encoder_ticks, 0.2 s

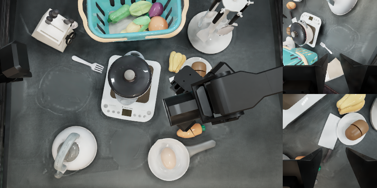R joints 10 104 77 -65 8 60, -45 -143 71, 15 -1 -99, 66 -74 11, 50. L joints 5 50 57 -72 0 83, 11 270 183, 2 -42 -91, -17 89 -42, 25. Camera -110 9 706, 12 -1 -99, -6 -100 0
2158,3232,2924,1305,2143,2735,50,2107,2621,2696,1233,2044,2989,25

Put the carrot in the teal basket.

2197,3246,2947,1308,2120,2578,51,2107,2621,2696,1233,2044,2989,25
